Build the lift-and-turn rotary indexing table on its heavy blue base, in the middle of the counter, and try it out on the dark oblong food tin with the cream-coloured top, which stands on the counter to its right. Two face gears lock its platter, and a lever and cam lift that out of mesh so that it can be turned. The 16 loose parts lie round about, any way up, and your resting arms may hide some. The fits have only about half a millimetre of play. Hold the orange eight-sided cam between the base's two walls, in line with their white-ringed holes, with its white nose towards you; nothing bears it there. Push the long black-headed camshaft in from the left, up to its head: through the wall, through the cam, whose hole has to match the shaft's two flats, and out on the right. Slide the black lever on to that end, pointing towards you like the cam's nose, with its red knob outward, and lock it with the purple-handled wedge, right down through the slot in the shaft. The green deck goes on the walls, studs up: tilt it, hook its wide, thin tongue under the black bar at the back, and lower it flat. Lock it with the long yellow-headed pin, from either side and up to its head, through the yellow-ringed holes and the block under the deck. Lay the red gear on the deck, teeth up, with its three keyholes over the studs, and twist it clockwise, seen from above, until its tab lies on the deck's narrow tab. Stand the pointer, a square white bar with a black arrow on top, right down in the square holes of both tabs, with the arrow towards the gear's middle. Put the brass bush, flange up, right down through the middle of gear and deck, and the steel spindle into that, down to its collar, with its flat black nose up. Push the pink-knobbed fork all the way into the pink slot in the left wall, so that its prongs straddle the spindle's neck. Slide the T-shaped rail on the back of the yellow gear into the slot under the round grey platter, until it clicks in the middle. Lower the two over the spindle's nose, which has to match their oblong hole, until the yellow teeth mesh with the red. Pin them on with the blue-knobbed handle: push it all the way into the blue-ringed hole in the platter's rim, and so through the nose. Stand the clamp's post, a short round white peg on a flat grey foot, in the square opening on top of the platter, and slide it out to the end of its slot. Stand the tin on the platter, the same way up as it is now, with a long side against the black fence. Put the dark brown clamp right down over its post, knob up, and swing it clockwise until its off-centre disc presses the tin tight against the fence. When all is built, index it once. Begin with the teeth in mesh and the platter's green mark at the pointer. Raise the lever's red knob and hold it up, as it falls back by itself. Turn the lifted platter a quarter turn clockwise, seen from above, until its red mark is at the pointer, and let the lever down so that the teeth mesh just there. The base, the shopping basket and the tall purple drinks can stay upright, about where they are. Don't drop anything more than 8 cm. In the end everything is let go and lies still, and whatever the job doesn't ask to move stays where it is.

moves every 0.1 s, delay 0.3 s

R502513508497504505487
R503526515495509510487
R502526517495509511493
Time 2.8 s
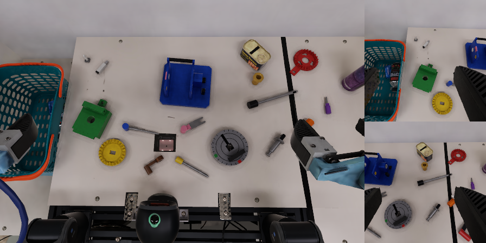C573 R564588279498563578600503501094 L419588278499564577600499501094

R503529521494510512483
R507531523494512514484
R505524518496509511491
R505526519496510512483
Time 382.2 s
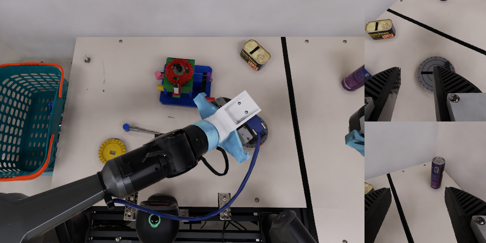C573 R601598285541536584590500456069 L534624293561565546555508417039

L526533486496502499500
L519540491497501502500
L514545494497501505500
L510535497497501504500
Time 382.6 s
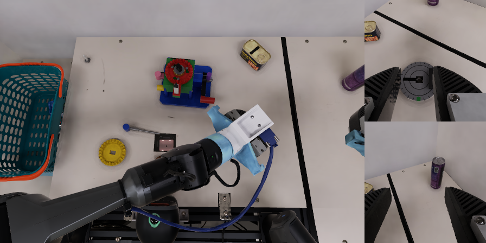C573 R601598285541536584590500456069 L542629287565562543554501416039

L507531498498501504500
L505528499499501504500
L505527499499501504500
L504525499499501503500
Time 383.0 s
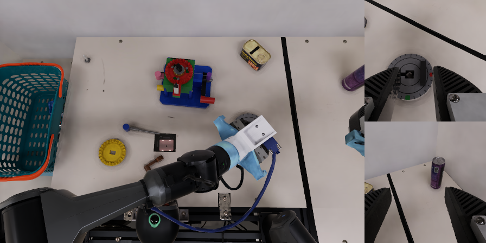C573 R601598285541536584590500456069 L546641285563567541554500416039

L504521500499501503500
L504518500
L503516500
L503515500500501502500
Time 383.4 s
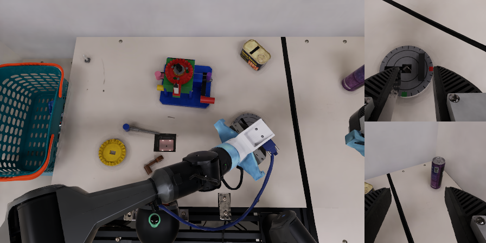C573 R601598285541536584590500456069 L546647285560570539554501416039

L503515500
L503516500500501503500
L503514500
L503510500
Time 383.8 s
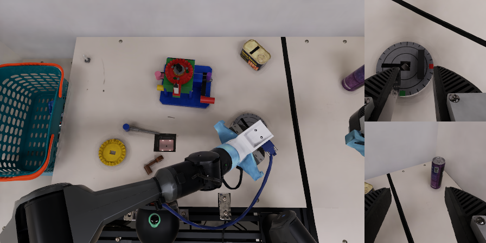C573 R601598285541536584590500456069 L546650284559571539554501416039

L503506501
L503505501
L503505501
L503503501
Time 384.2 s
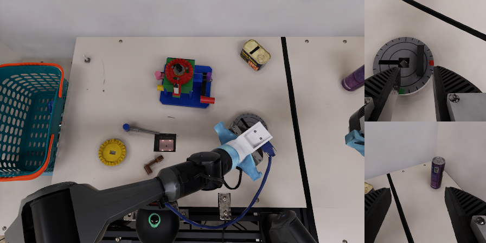C573 R601598285541536584590500456069 L546653284558572538554501416039

L503500501
L503498501
L502498500
hold
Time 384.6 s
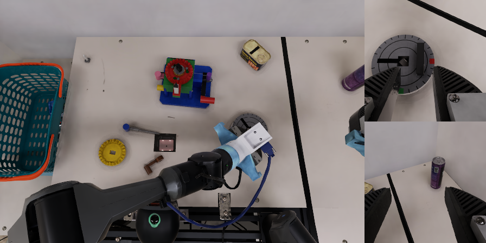C573 R601598285541536584590500456069 L546655284557573538554502416039

hold
hold
L507505506
L512509511499500499500
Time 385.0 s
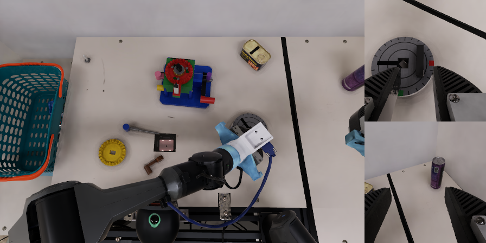C573 R601598285541536584590500456069 L547654284558572538554502416039

L513510513
L510511512
L508510511
L507508509
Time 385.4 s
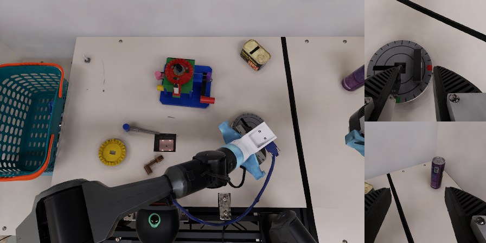C573 R601598285541536584590500456069 L549655285558572538553502415039

L505507508
L504506507
L502504506
L499504503
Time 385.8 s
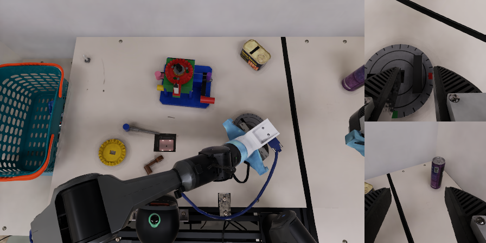C573 R601598285541536584590500456069 L553659288558572537553502415039

L497505500
L496506499499500501500
L495506500
L495506500
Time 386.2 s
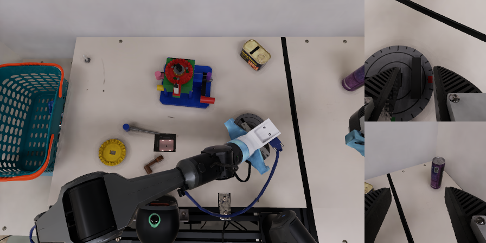C573 R601598285541536584590500456069 L554661288559572537552501415039

L495506501
L494506501
L494506501
L495505501
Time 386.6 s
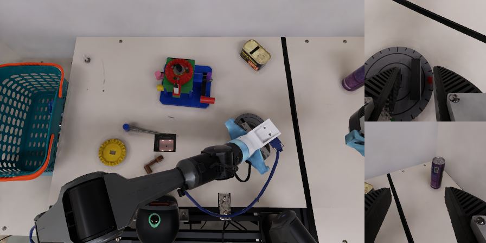C573 R601598285541536584590500456069 L555661288559571537552502415039

L497503501
L498501501
L498501501
hold
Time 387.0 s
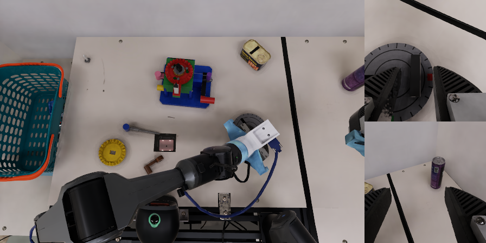C573 R601598285541536584590500456069 L554662288558572537552501415039

hold
hold
hold
L500499500500500500461
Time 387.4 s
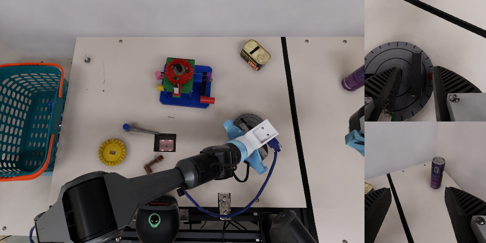C573 R601598285541536584590500456069 L554662288558573537552501415039

L500499500500500500461
L500499500500499500475
L500499500500499500489
L500499500500499500489
L499500501500499500488
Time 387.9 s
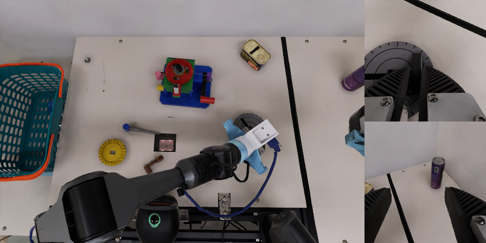C573 R601598285541536584590500456069 L554662288558573537552501415012

hold
hold
hold
hold
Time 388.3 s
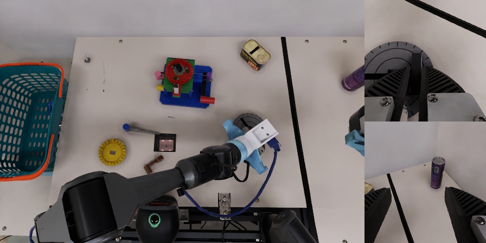C573 R601598285541536584590500456069 L553662288558573537553501415012

hold
L495486502
L490472503501499499490
L487462504501499498490
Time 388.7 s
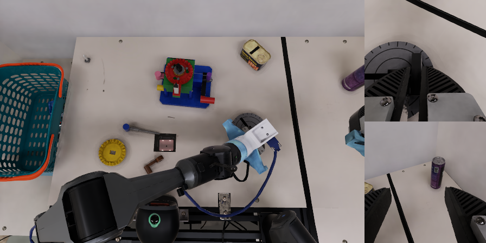C573 R601598285541536584590500456069 L553662288558573537553501415012

R486505500499495499500 L488452503502500495490
R472511500498490497500 L492444502504502492490
R460517500497486497500 L494440500505502490490
R464517501497487498500 L498450499505502491490
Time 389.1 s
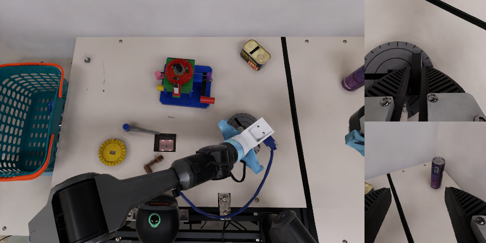C573 R601598285541536584590500456069 L548660288554576537555502417012

R466516500497487498500 L494451500505502491490
R466516500497487498500 L489449500504502491490
R462517499497485497500 L484444500505502491490
R470514500498488498500 L490451501505501491490
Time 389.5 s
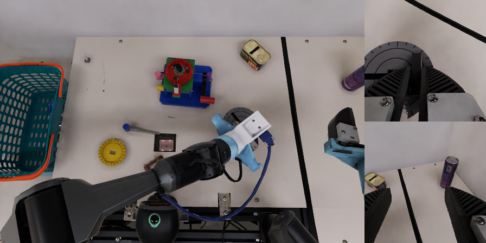C573 R591601285532535588594495467069 L544649289557573539556500417012

R473515499497488498506 L489451501505501491490
R472516499496487498506 L485451501505501491490
R468517498496485498500 L479447501505501492490
R473514499496487499500 L484452502505501492490
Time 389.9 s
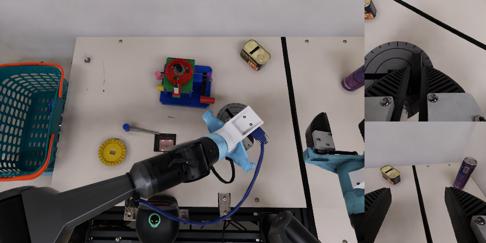C573 R581604285522535591598492480070 L538639288559570540557499418012

R473513499496487500500 L483452502506501491490
R472513499496486500500 L479453501506501491490
R468515498496485500500 L474452500506500491490
R474513498496487500500 L481456501505500492490
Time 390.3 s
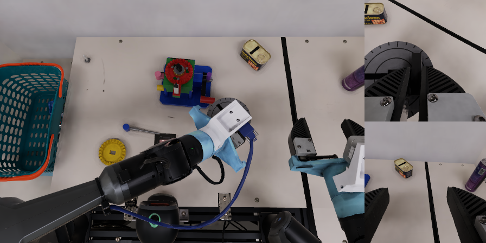C573 R573607285511538592599489493074 L530629289561568542558498418012

R475512498496487500505 L479457501506500492490
R475513498495487500505 L475458501506500491490
R472515498494485500500 L469457501506499491490
R477515499494488500500 L477461501506500492490
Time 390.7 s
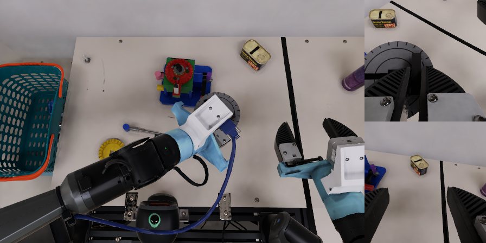C573 R565610285498540592599488507075 L521621288562565544559498419012

R480515499493489500500 L476462501506499492490
R482514500493490500500 L472463501507499492490
R481514500493489500500 L466463501507498492490
R485510500495491500500 L473466502507498492490
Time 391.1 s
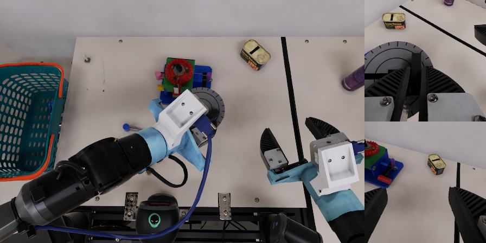C573 R556612285484544589596487524079 L511615288563562546561497421012

R485509501495491500500 L473468502507498492490
R482509500494489500500 L469469502507497493490
R477509500493486500500 L464469501508496493490
R482507499494489499500 L471471502508497493490
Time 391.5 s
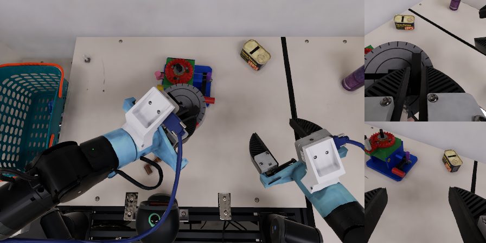C573 R550616285474549583593489535079 L499610288563560550564496423012

R480508498494488499506 L471473502508496493490
R478509498493488499506 L468474502508495493490
R477511498492487499500 L462474502509493494490
R483509498493490499500 L470475502509494494490
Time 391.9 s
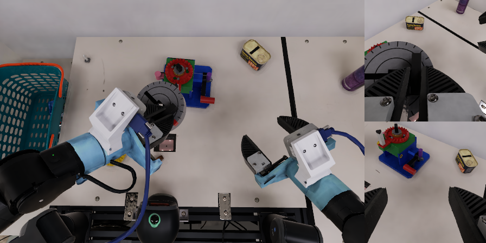C573 R544618285465554577588491547080 L488607288562557554568496427012

R484509499494490499500 L469477503509493495490
R481510498493488498500 L466479503509492495490
R477511497492486498500 L460479503510490495490
R480509496493488498500 L469479503510493495490
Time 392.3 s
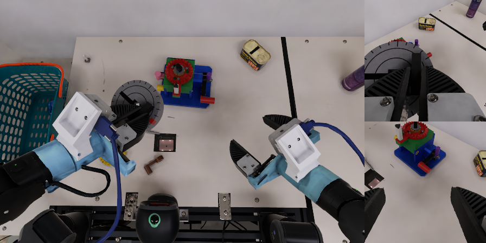C573 R538620285456559568581493558084 L475605288559554560573496432012

R480510496494488498505 L469480503510491496490
R478511496493486497505 L466481502510489496490
R475513496492485496500 L459482502511486496490
R482509496494489497500 L471482503510490497490
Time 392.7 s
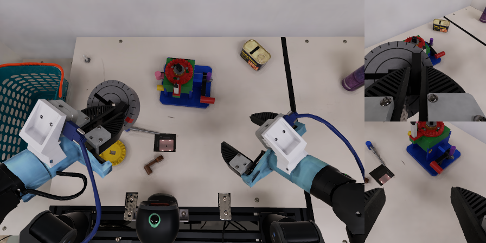C573 R532622285450563560574496567084 L464605288553552567580497440012

R480511496494488497500 L472482503510490498490
R476513496492486496500 L468483503510488499490
R474512495493485496500 L465483503510486499490
R470514494492483495500 L462484503511484500490
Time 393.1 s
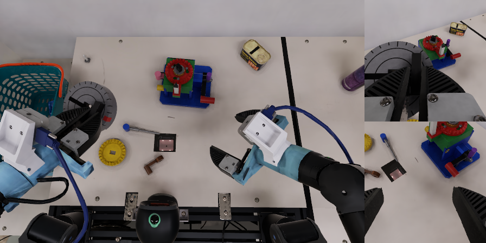C573 R525625285444568548564499576089 L452605287544548576587498451012

R467516494492481494500 L460485503511482500490
R472514495494484495500 L466484503510485501490
R470515494494483495500 L464483503510484502490
R466517494494482494500 L460482504510482502490
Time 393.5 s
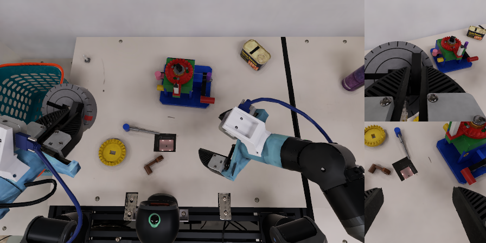C573 R515629285441573533551503586089 L440606287531546584594499466012

R470515494495484495500 L464482504510484502490
R469516494496484495500 L464483504509484503490
R466516493496482495500 L462481504509483503490
R466516494496482495500 L463480504509484503490
